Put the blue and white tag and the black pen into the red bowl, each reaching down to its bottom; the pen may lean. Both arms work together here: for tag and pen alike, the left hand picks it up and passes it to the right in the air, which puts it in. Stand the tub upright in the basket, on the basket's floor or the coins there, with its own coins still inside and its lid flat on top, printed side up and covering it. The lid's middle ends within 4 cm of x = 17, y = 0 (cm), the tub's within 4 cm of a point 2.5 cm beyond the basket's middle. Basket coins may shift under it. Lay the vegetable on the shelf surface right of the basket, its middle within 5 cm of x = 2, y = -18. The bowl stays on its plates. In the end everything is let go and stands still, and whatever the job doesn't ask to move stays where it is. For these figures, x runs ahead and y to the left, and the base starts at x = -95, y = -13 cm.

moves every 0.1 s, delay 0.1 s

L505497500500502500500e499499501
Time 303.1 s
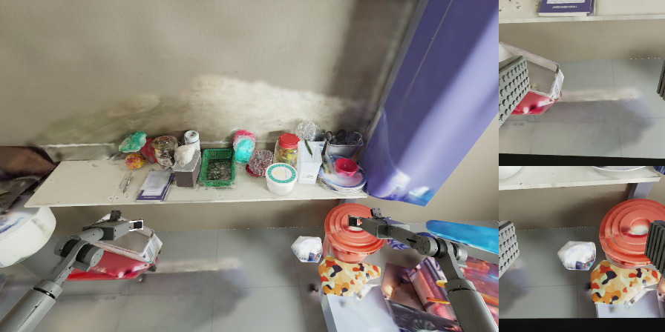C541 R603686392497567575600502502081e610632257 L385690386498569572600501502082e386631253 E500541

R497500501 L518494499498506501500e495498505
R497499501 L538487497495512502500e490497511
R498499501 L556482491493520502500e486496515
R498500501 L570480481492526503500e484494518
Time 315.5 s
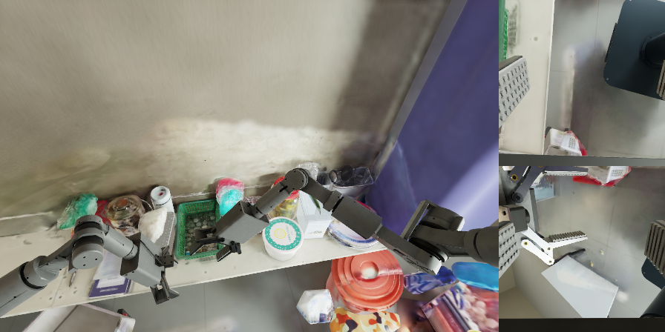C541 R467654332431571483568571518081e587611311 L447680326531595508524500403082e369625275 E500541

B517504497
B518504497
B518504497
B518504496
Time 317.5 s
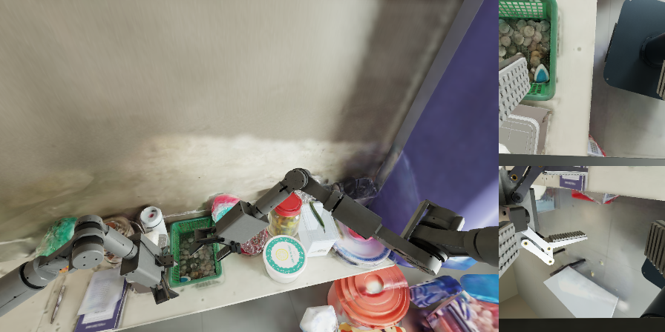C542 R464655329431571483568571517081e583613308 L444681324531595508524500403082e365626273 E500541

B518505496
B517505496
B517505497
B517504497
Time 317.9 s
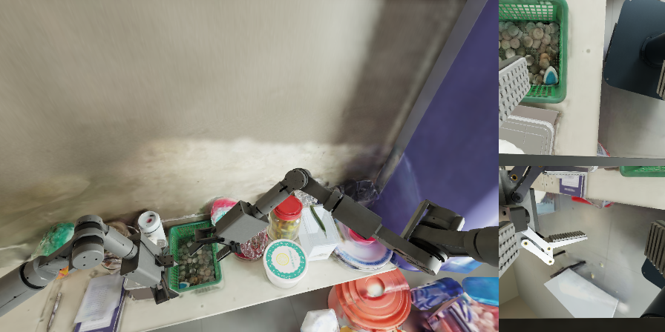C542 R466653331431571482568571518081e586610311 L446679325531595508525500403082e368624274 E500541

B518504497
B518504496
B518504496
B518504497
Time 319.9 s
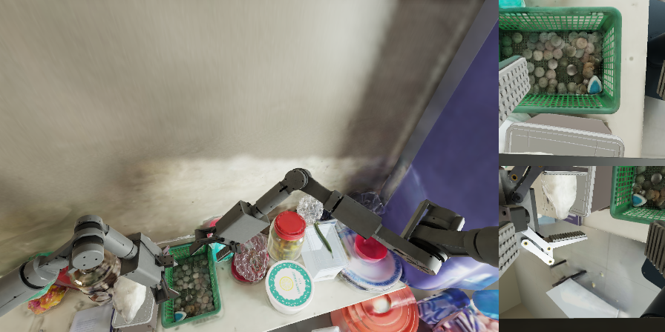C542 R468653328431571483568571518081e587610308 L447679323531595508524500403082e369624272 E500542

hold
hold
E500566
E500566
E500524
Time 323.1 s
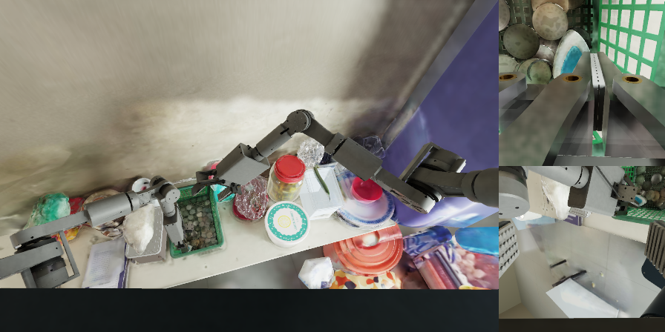C554 R468648331431571483568571517081e587605310 L440728317508595470523469408000e392619290 E500554

L500508500
L500509499
L500504505
L500501511
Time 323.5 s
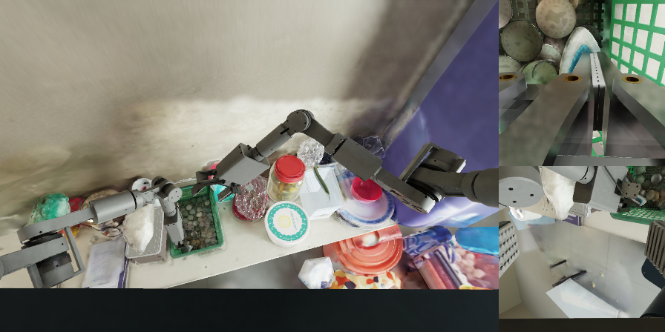C554 R468648330431571483568571518081e587605310 L439731318507595469523468408000e395618292 E500554

L500500513501500500500
L501500513502499500500e501494510
L500500512e501494511
L498500513502501501500
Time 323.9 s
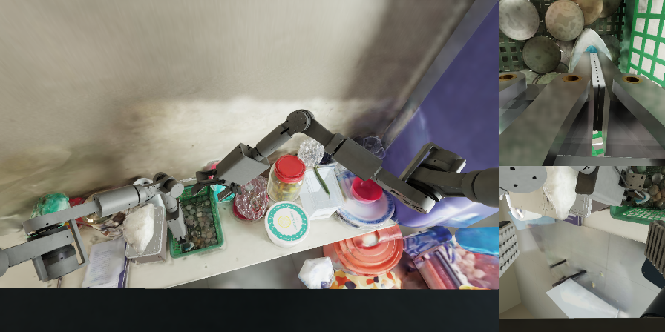C554 R468648330431571483568571517081e587605310 L440731323508595470523469408000e397616296 E500554

L500500514
L500500512
L500499513502500501500
L500499514
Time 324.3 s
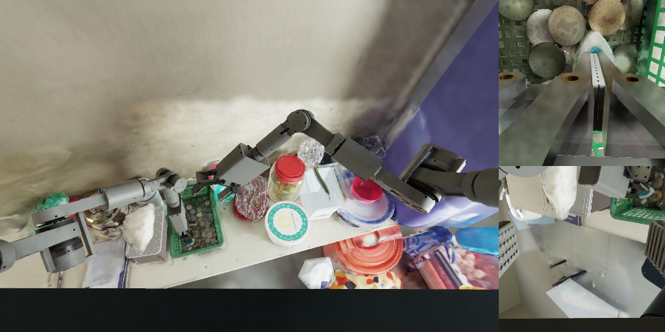C554 R468648331431571483568571517081e587605310 L441731328507596472523471407000e400614299 E500554

L500497508
L501493503
L500494502508500502500e473503493
L500497503515500504500e463507482
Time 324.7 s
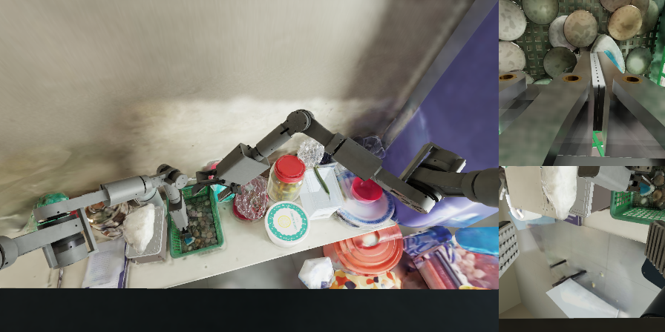C554 R468648331431571483568571517081e587605310 L441729332506597476524475406000e400614300 E500554

L495501498516501505500
L495502498516500505500
L497501500516501504500
L498502499517501504500
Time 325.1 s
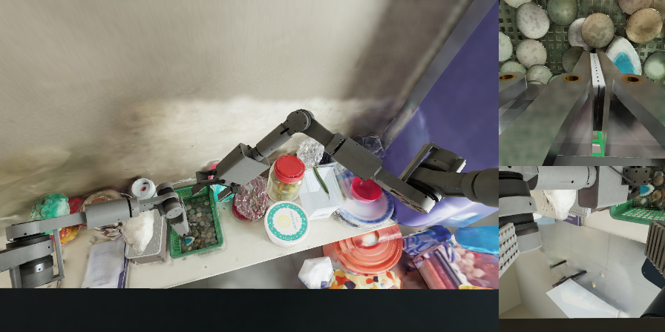C554 R468648330431571483568571517081e587605310 L440729334499600501525501403000e388617291 E500554

L499503498516500505500
L499504498515500505500
L500504498509500502500
L501507494
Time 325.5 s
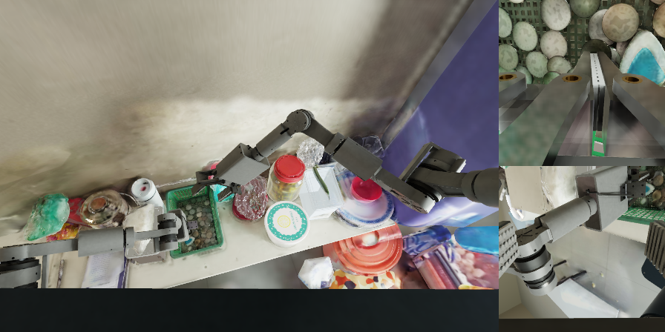C554 R468648330431571483568571517081e587605310 L439730334493597525524526406000e386621281 E500554

L500504495
L501501494e498498503
L502500494e498498504
L501499496
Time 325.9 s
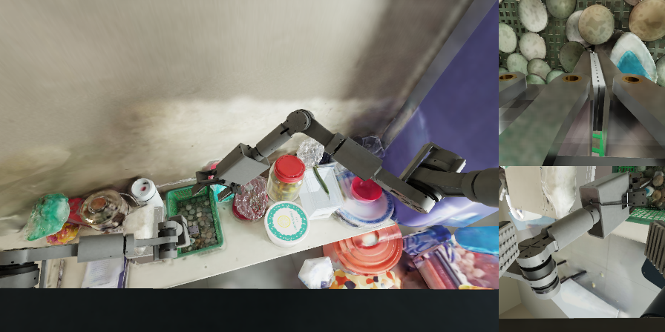C554 R468648330431571483568571517081e587605310 L441732331494597525524526406000e386621280 E500554

L501499496
L500500496
L501499496
L501499495
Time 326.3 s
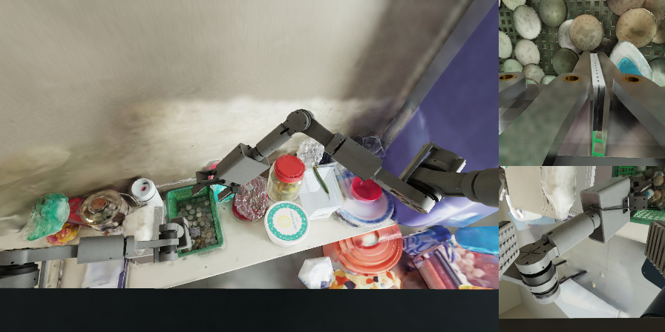C554 R468648330431571483568571517081e587605310 L441731331494597525524526406000e386621280 E500554

L501500496
L500494500
L499488503e493496508
L499493502e495497507
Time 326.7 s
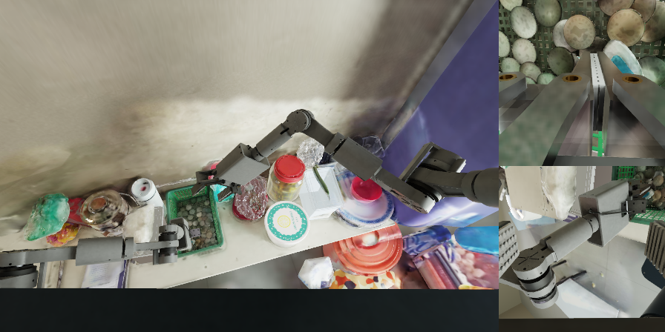C554 R468648330431571483568571517081e587605310 L441729329494597525524525406000e385621279 E500554

L498499501
hold
hold
L501499499493500498540
L502499497485500496540
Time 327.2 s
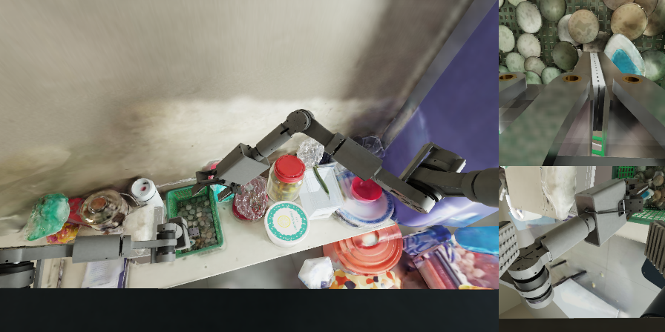C554 R468648330431571483568571518081e587605310 L441729327495598520524520405007e384620283 E500554

L501497499484500496539
L501496501485500496519
L501497502492500498506
L501498504
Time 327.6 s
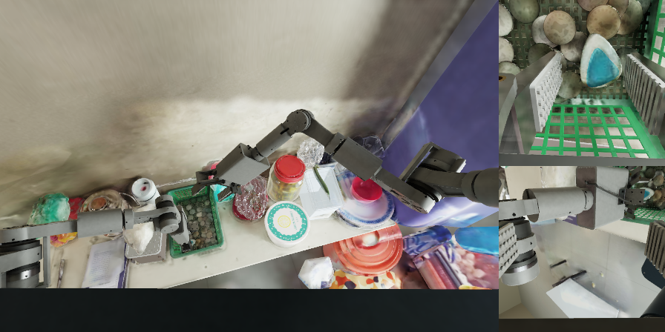C554 R468648330431571483568571517081e587605310 L442727329500600501524501403044e385617290 E500554

hold
hold
hold
L500500495492499497460
L500500490485499495460
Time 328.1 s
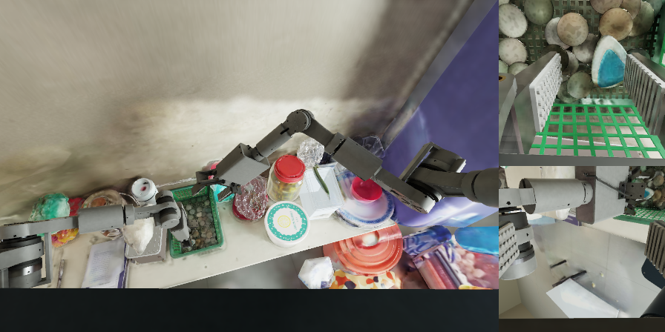C554 R468648330431571483568571518081e587605310 L442728325502600493524493403033e386616293 E500554

L501499492484499496468
L501499493483500496488
L500502496488500496500
L502505499493499498500
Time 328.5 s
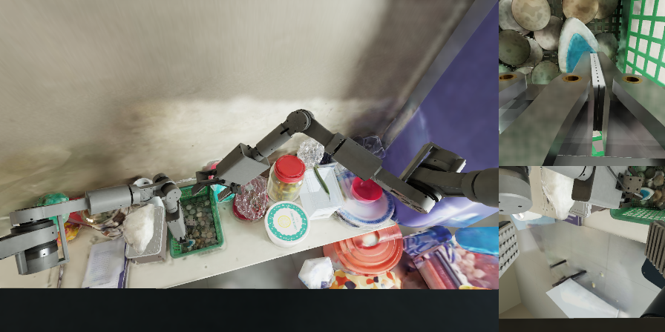C554 R468648331431571483568571517081e587605310 L440728324507596472523471407000e391613299 E500554

L500508499497500500500
L502508501
L501505504
L501502508
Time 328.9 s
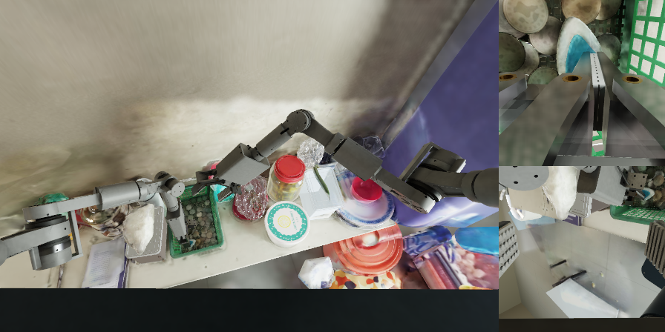C554 R468648330431571483568571518081e587605310 L441731323507595469523468408000e396613301 E500554

L502501506
L502500506501499500500
L501500508e500496505
L501500508502500500500
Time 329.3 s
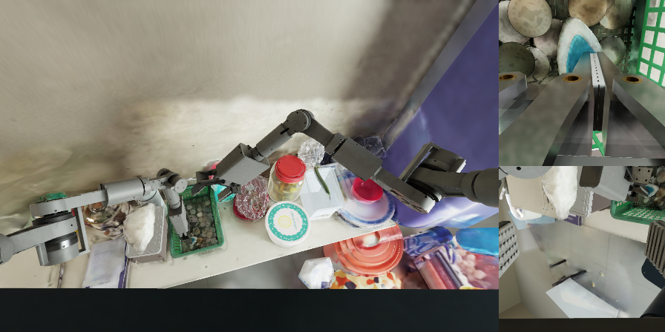C554 R468648330431571483568571518081e587605310 L442731325508595469523468408000e399612302 E500554

L499500508 B500500495
L500500507
L501500507
L502500506
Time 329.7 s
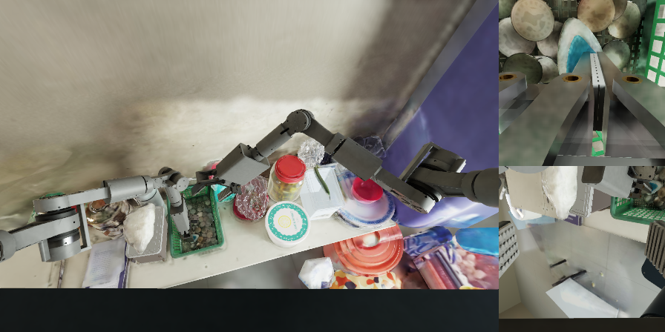C554 R468648331431571483568571517081e587605310 L443731328508595470522469408000e401611304 E500554

L501500505
L501499505501500501500
L501499505
L501499504
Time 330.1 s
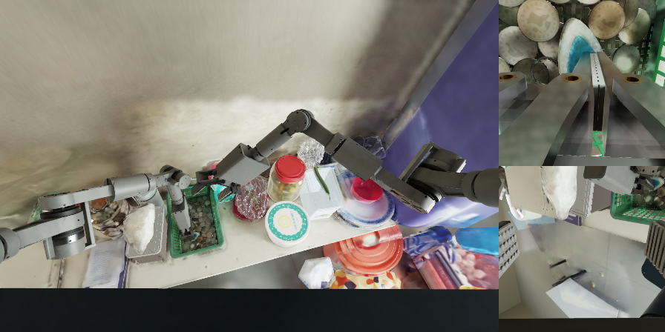C554 R468648330431571483568571517081e587605310 L443731330507595471523470407000e403610305 E500554

L501499504e498496505
L501494501e488496505
L500489499
L500493499
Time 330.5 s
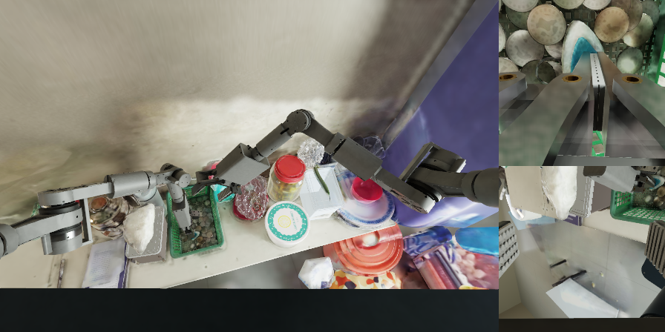C554 R468648330431571483568571517081e587605310 L444730331507596472523471407000e402609306 E500554

hold
hold
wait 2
L500500502509500502500
L501500503517500504500
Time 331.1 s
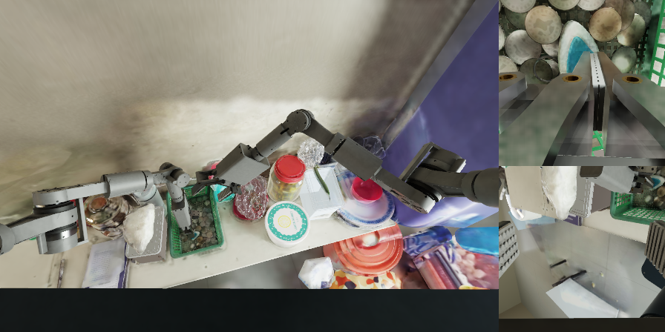C554 R468648331431571483568571517081e587605310 L444728332507597475524474406000e398609306 E500554

L501500499517501504500
L498501499517501505500
L500500499517501505500
L500500501517500504500
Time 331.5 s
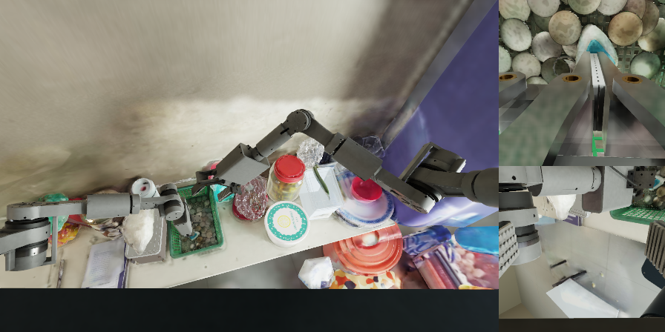C554 R468648330431571483568571517081e587605310 L444728334499600505525506403000e387613298 E500554

L500502501516501504500
L500504498515501504500
L500506498508500503500
L501509496
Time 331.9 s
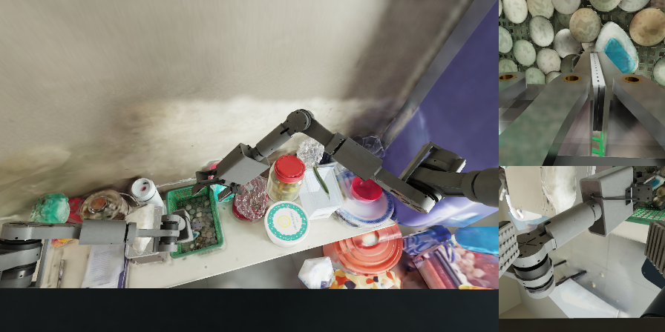C554 R468648330431571483568571517081e587605310 L443729334494597525524526406000e386617291 E500554

L501506499
L501503497
L500502495
L499502495
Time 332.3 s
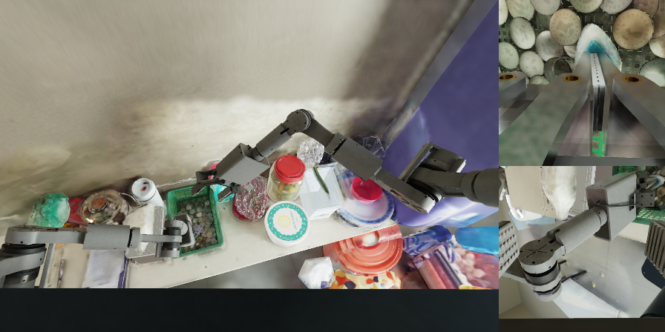C554 R468648330431571483568571517081e587605310 L443731333493596525524526406000e388618289 E500554

L500501495
L500500495
L500499496
L500500495
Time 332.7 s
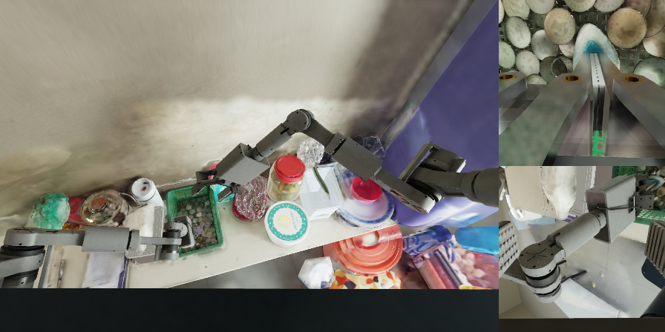C554 R468648330431571483568571517081e587605310 L444731332493596526524527407000e387618289 E500554

L500500495
L499494498
L499488502
L500492502
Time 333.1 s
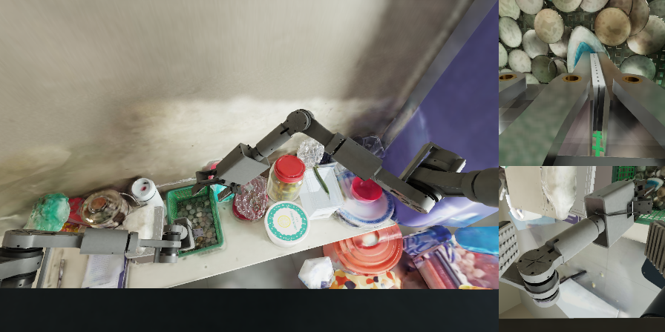C554 R468648330431571483568571517081e587605310 L444730330494597525524526406000e387618288 E500554

L501498501
hold
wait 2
L500499498493500498540
L501499497486500496540
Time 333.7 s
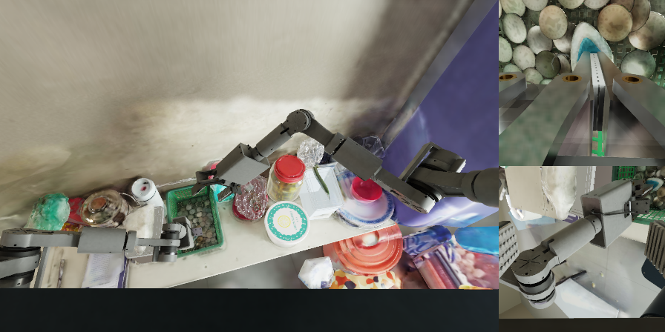C554 R468648330431571483568571517081e587605310 L444729329494597522524523406003e386617289 E500554

L501497500485500495539
L502496500484500495519
L501497502492499498506
L501498505
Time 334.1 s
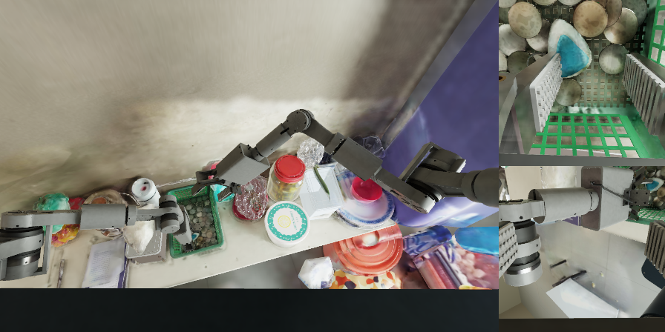C554 R468648330431571483568571517081e587605310 L444728329500600501525501403044e385614297 E500554

hold
hold
hold
L499502500499495500495
L498504500499491500495
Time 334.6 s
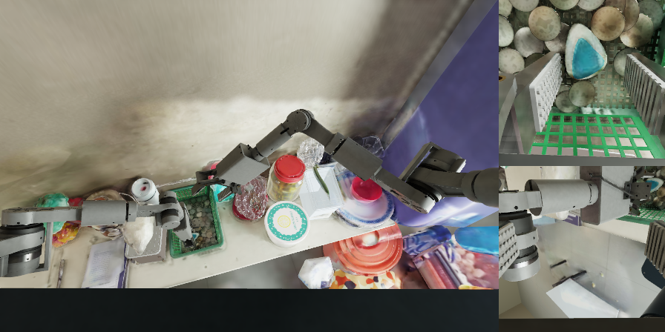C554 R468648330431571483568571517081e587605310 L443728329500600501526501403044e386613297 E500554

L498505501500491500500
L499503500500494500500
L500502500500496500500
L499504500500496500500
